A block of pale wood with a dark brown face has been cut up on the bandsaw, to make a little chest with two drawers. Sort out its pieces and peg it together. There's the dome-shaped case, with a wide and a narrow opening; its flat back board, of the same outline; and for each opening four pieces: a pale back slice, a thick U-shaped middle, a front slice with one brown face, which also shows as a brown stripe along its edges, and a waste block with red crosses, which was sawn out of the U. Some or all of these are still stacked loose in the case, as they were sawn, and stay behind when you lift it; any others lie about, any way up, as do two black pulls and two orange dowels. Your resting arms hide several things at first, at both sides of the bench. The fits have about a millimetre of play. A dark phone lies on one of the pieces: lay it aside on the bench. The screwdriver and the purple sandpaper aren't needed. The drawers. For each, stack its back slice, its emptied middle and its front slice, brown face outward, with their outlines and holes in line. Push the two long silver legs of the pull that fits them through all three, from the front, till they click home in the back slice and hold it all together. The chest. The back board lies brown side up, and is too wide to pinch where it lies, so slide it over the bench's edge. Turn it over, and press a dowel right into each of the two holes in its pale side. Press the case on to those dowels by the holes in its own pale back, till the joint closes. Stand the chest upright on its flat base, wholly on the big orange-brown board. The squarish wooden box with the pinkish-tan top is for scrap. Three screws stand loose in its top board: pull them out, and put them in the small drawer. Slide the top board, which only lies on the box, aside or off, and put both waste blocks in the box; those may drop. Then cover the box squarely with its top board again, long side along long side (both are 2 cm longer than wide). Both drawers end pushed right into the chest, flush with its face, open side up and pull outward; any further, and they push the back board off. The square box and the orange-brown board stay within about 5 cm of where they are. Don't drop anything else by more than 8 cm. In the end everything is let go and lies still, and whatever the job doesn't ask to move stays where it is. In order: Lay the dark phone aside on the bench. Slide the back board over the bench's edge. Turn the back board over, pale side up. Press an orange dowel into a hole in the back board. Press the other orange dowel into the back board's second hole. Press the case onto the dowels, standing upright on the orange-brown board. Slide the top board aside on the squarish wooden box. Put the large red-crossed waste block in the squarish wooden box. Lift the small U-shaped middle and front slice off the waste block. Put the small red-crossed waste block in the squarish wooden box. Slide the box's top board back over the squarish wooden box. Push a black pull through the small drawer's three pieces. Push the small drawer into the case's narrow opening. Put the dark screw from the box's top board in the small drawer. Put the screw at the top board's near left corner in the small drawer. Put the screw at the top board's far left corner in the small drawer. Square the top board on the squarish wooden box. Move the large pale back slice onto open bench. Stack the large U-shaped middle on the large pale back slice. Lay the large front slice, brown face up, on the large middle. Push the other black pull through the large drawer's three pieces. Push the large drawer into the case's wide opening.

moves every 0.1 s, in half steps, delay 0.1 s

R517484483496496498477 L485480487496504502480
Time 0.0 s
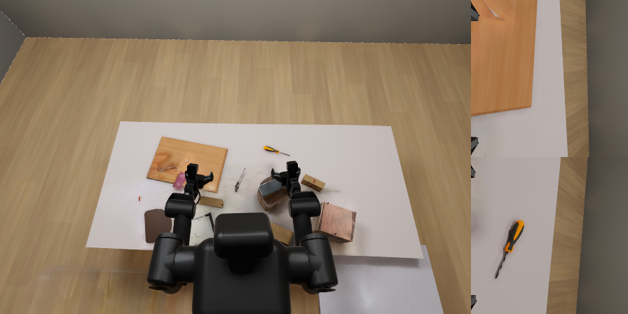C566 R555799368488556582599500514107e567767240 L448804366516559579598497482107e432768240

R534468466490492497477 L470462472492508505480
R559448450487490493469 L447436461490510507469
R566438439485486491482e591472488 L441428452489514509480e414478502
R576440433485486489490e601464483 L428426449489516511488e400468503
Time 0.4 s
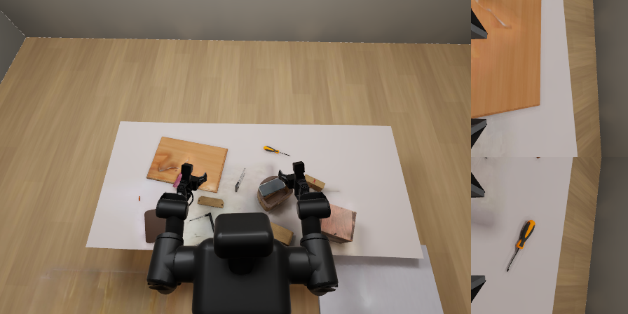C566 R562792359483563575598500521076e575765238 L442795359520565573597498475078e424767240

R582448430485486489500 L422436445487516513500
R581464426483484489500 L420448439485516511500
R585472424481484489500 L418460435483518511500
R587480422479484487500 L411472432483518513500
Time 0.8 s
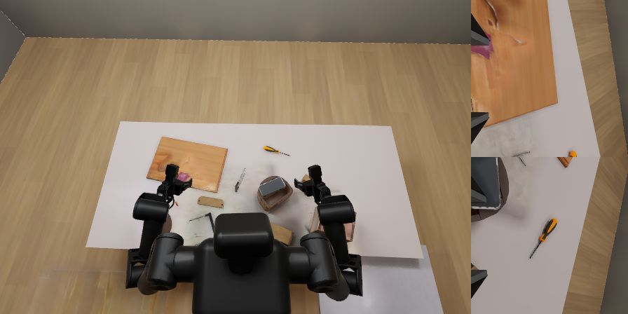C566 R577783344479573565594498534070e594755233 L428784347525574562593500463071e405758239

R587482422479484487500 L411478432483518515500
R585484418479484489500 L413484428481518515500
R585484418479484489500 L413484428481520513500
R585486416479484487500 L413486426479520513500e438390444
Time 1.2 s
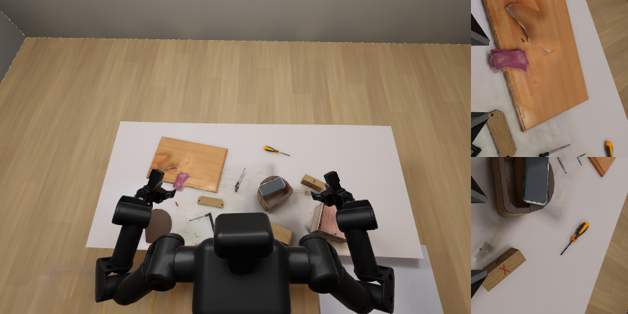C566 R593779328476583550589498546070e609739224 L411779332527583548586502449071e388742231

R587488418479486487500 L407490424479518513500e454392445
R583490418479486489500 L413490428481518513500
R581490422479486489500e515414455 L413490430481516513500
R566492437481490491500e510432469 L434492444483512509500
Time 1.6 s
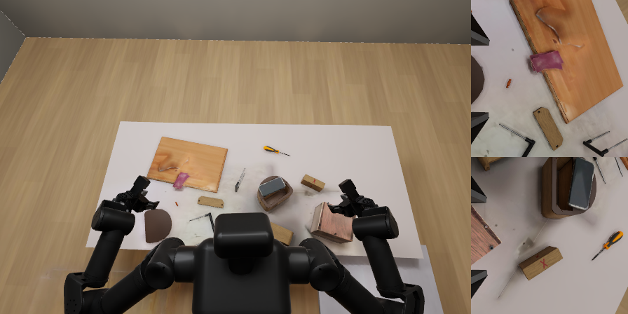C566 R609776312477591535582499557070e615722213 L395776318526591533577501436071e380723220

R551494452485492493500 L447494457489508509500
R526498474494496496500 L472496478494504504500
R511500491 L489500491
hold
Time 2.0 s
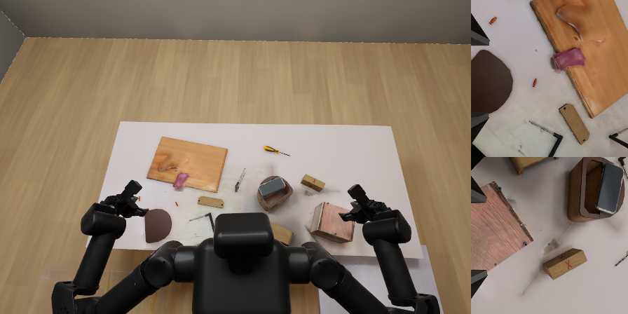C566 R617775304479594527579500561070e616714210 L386774311523594525574500432071e379716216

hold
hold
R477512512500488496500
R454524525497476492500
R422536537495464490510
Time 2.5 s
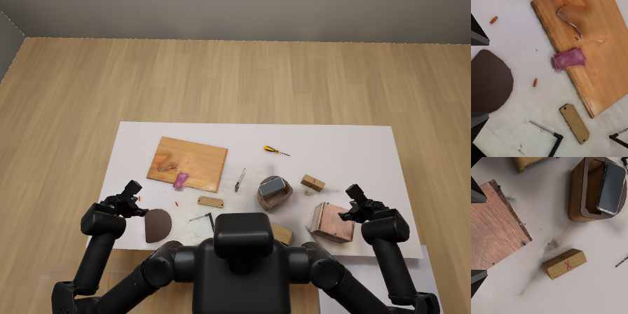C566 R615776306480594526576499565070e618713212 L386774311523594525574500432071e379716216

R411542546497456490510
R403544549495454490512
R405546548495454488507
R405544548495452488500
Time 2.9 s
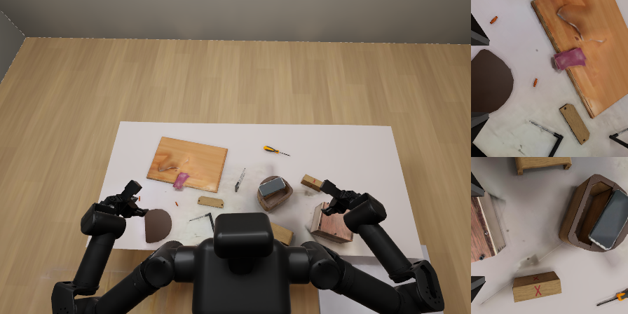C566 R597785316481597518554495584082e626708230 L386774311523594525574500432071e379715216

R409544546495454488500
R413544548497454486500
R419544550497454484500
R423544547495454482500
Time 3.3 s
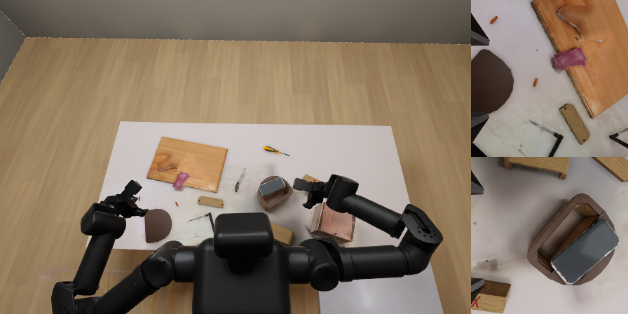C566 R579793325482598511527494596085e630694262 L386774311523594525574500432071e379715216

R415550542493454484500e403468671
R409550544495454486500e395494643
R411548548497454486500
R413546544495458488500
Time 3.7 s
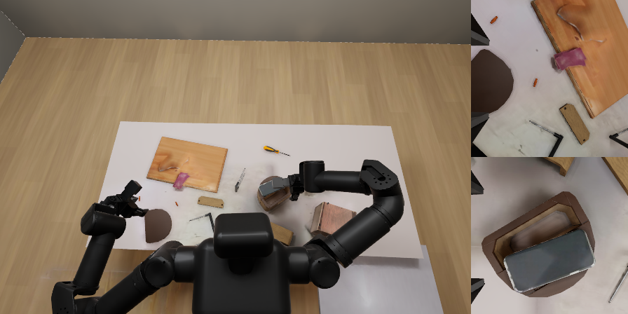C566 R560803337492600504490495599085e609684300 L386774311523594525574500432071e379715216

R415544542495460488500
R432536535497468490500
R450528525500476494500
R477514514500488496500
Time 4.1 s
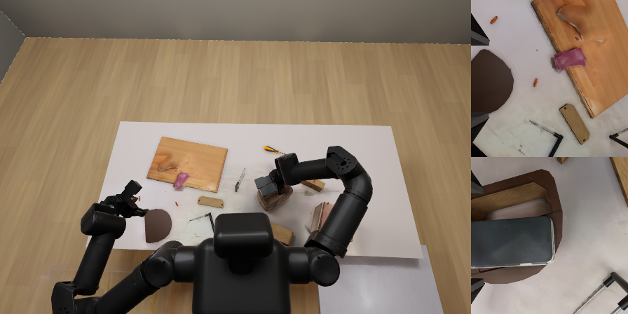C566 R545810345499600500464499593085e590688315 L386774311523594525574500432071e379715216

R492504503
hold
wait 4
R500518500
R500532500
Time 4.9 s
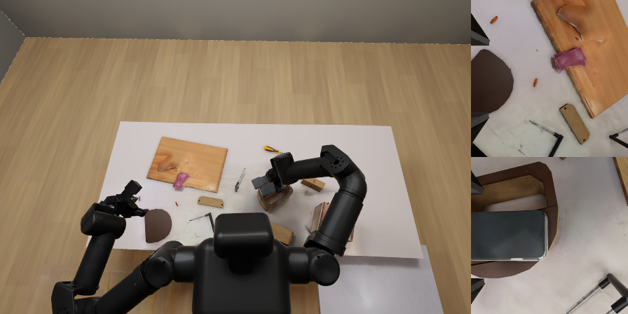C566 R543812346500600500461500592085e587690317 L386774311523594525574500432071e379715216

R500526498
R500522500
R500522502
R500522500
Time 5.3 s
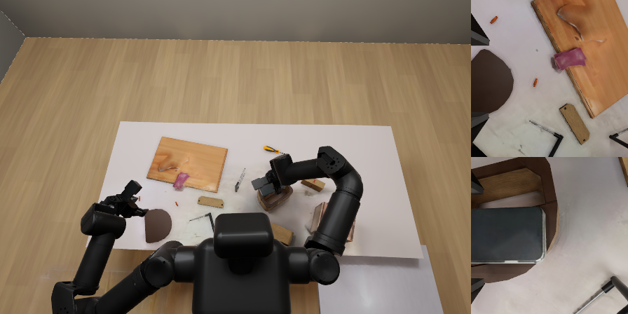C566 R543817346500600500462500592085e585694318 L386774311523594525574500432071e379715216

R500518500500498502500
R500516500
R502516500
R502516498
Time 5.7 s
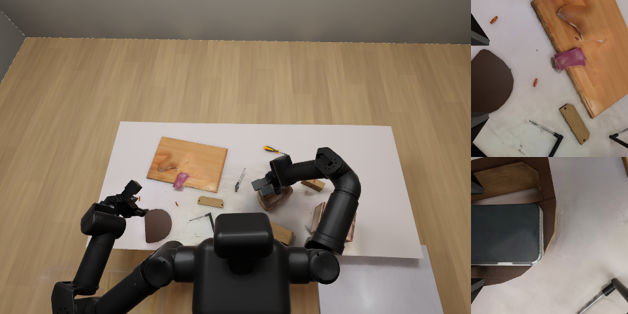C566 R542820346499600500461500592085e585696318 L386774311523594525574500432071e379715216

R502516498
R502510500
R502504500500500500466
R502502500500500500466
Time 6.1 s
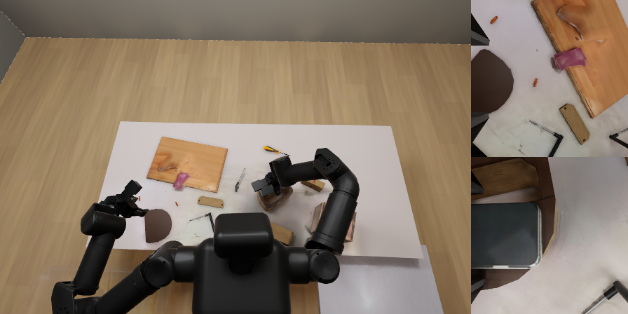C566 R543823346500600500461500592085e584698318 L386774311523594525574500432071e379715216

R502502500500500500476
R502502500500500500487
R502502500500500500487
R502502500500500500487
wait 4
R502476500
R502452500
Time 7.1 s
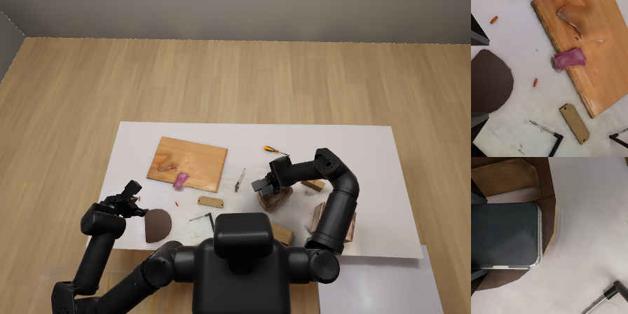C566 R543823346500600500461500592065e584698318 L386774311523594525574500432071e379715216

R525450488502490500490
R550462471502480500490
R581482446500472500490
R592492438500466500490
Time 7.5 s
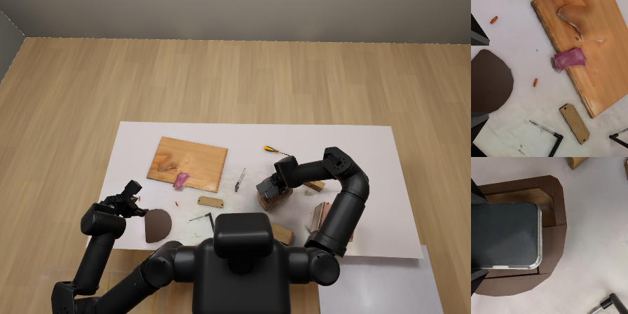C566 R549815341499600500451499587065e591689315 L386774311523594525574500432071e379715216

R599498429498468498490
R598498431498468498490
R596508433500466500490
R596518433500468500490
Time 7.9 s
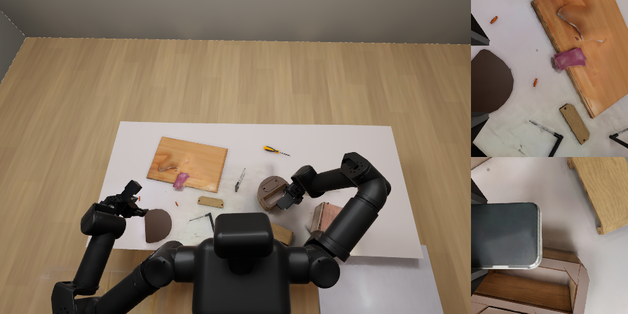C566 R568815328500600500430500571065e601683308 L386774311523594525574500432071e379715216

R571556447498478500490
R544588467498488500490e504570506
R521606481498494498490e491592515
R503608488
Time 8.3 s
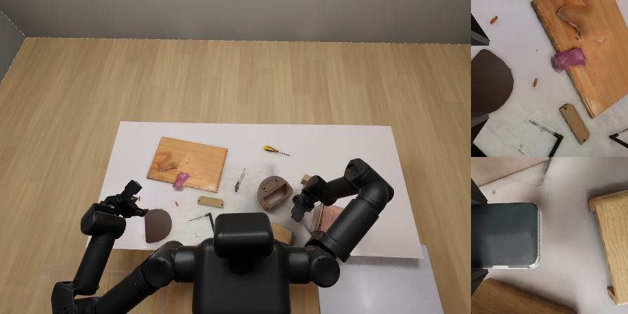C566 R580827320500600500420500560065e604690306 L386774311523594525574500432071e379715216

R496588494
R498568494
R498534496
R498510498
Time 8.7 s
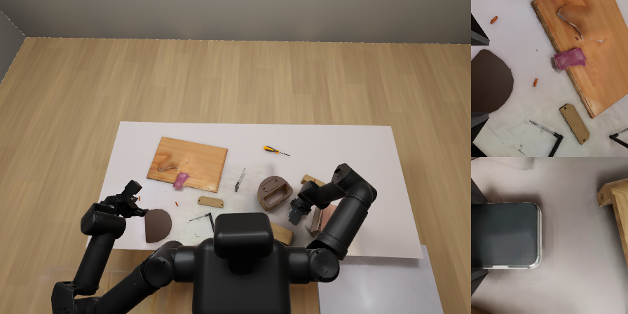C566 R581843319500600500420500560065e600704309 L386774311523594525574500432071e379715216

hold
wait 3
R498506500
R500512500
R500512498
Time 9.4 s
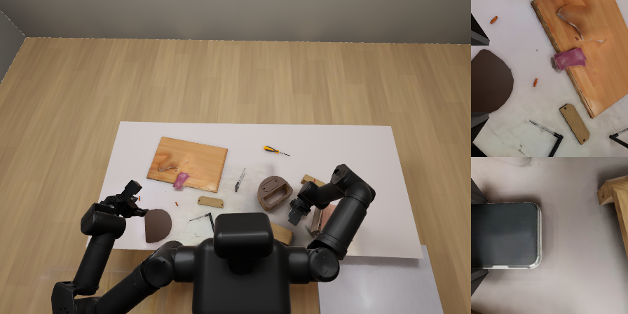C566 R580844319500600500420500560065e599705309 L386774311523594525574500432071e379715216

R500510498
R500508500
R500504500
hold
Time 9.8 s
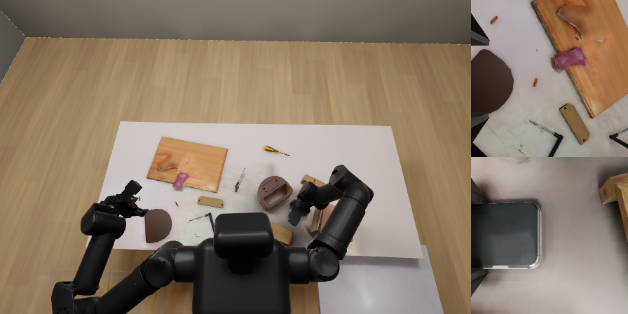C566 R581846319500600500420500560065e599707309 L386774311523594525574500432071e379715216

hold
hold
R500500500500500500514
R500500500500500500513
R500500500500500500511
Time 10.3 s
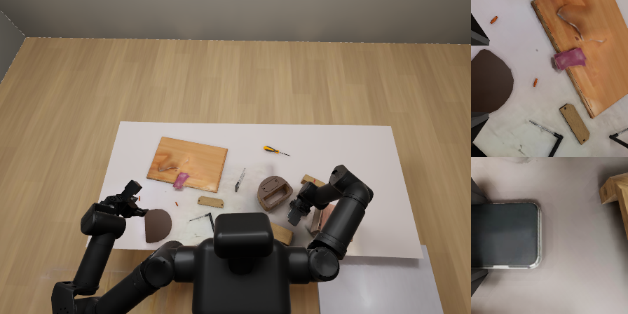C566 R581847319500600500420500560066e599707309 L386774311523594525574500432071e379715216

hold
hold
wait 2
R500478500 L504534506496498504500
R500456500 L509566511492496507500
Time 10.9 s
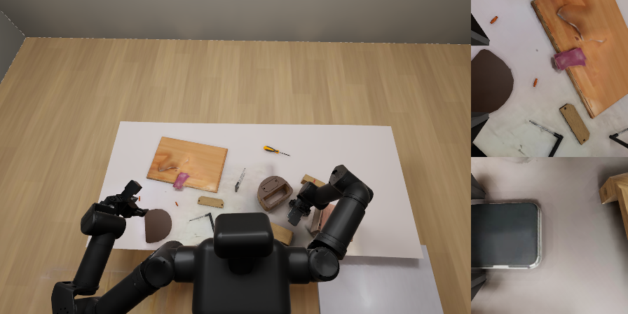C566 R580846319500600499420500560077e599706309 L386776311522594525574500433071e378716218

R504450502 L521596513486496507492
R504452500 L521612517485494509492
R504472500 L525618516485496509492
R504490500 L523616518485494509500
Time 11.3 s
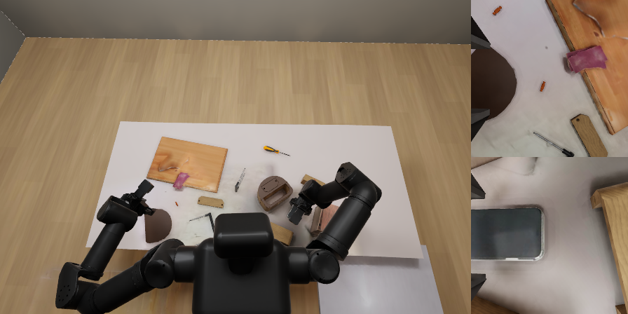C566 R580837319500600500420500560077e601699308 L389796314514597517577500436063e375719229

R504500498 L523616518485494511500
R504500498 L521616521485494511500
R504500498 L524612522485494509500
R504500498 L524608524487494509500
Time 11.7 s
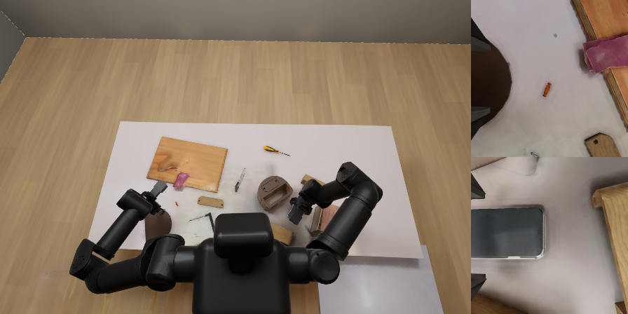C566 R580837319500600500420500560077e602698308 L392820317505600506580500441061e376728245

R504500498 L524586522491496509500
R504500498 L521566517492498507500
R504500498 L511532513
R504500498 L506510506
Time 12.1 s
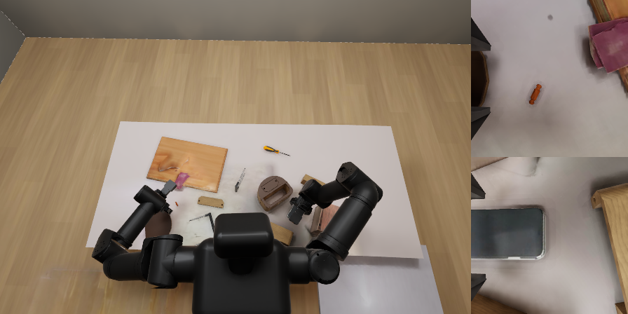C566 R580837319500600500420500560077e602698308 L395836320500600500582500443061e383740255

L500500506
hold
hold
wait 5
L500514500
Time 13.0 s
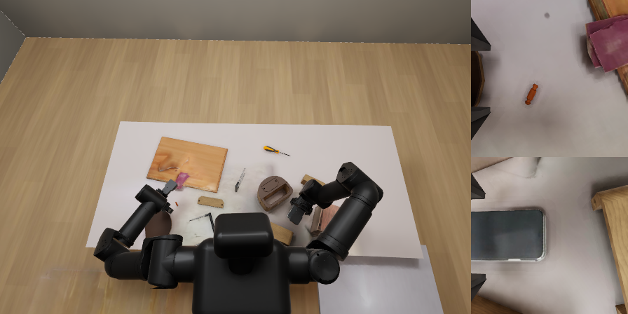C566 R580837319500600500420500560077e602698308 L396837321499600499582500443061e384741257

L500528500
L502534498
L500534500
L500528500
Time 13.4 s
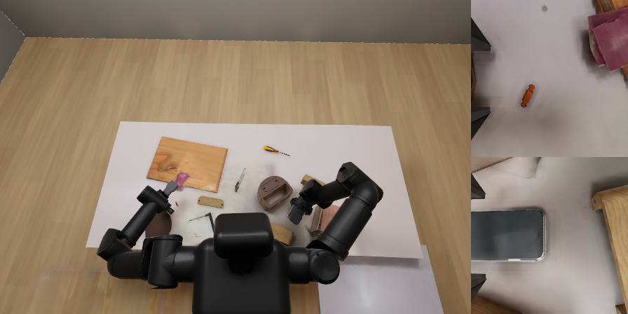C566 R580837319500600500420500560077e602698308 L396841321499600500582500443061e385743257

L500522500
L495510492
L489502483
L480500469
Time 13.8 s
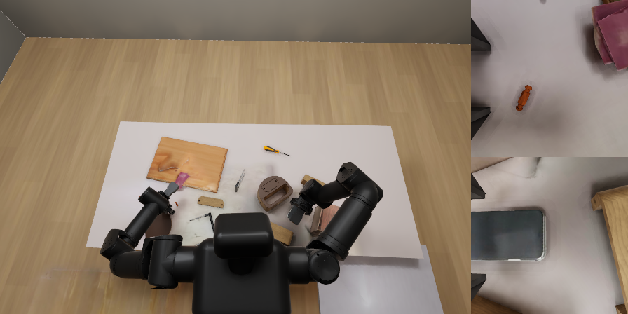C566 R580837319500600500420500560077e602698308 L395846320500600500582500443061e386744257

L475500462
L473500454
L471500452
L471498454
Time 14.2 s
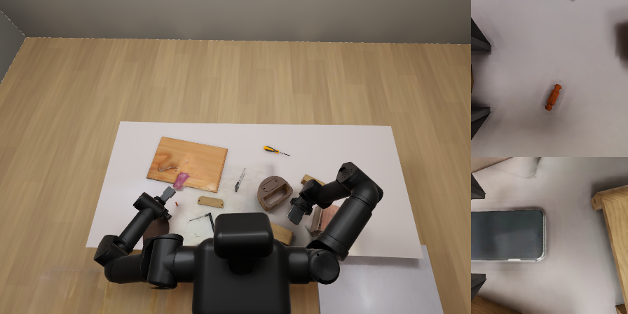C566 R580837319500600500420500560077e602698308 L391846313500600500582500443061e383741251

L471498454
L473500454
L473500452
L473500452
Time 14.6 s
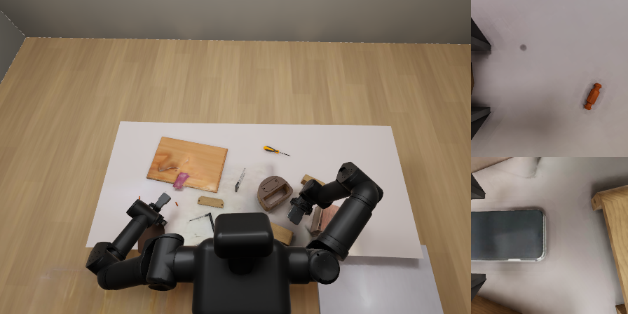C566 R580837319500600500420500560077e602698308 L386846305500600500582500443061e380736245

L471498454
L473498454
L473500456
L484500471
